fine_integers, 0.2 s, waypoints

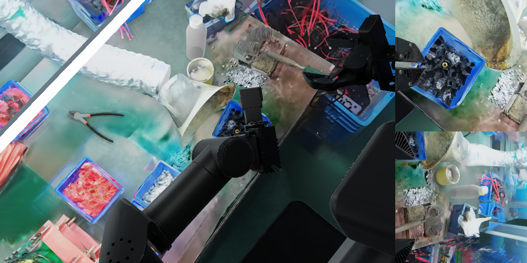R 342 -334 237, 80 13 -58, 16 -99 0, 108. L 333 -105 101, 29 -23 -93, -62 -79 0, 10. Camera 176 227 1117, 24 -25 -94, -72 -69 0
34240,-33432,23712,-27218,-2130,-13979,10800,33313,-10491,10097,28074,-9658,5310,1005

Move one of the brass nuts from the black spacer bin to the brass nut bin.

34246,-33404,23722,-27220,-2144,-13981,10800,33652,-4224,10303,27589,-10859,5182,0
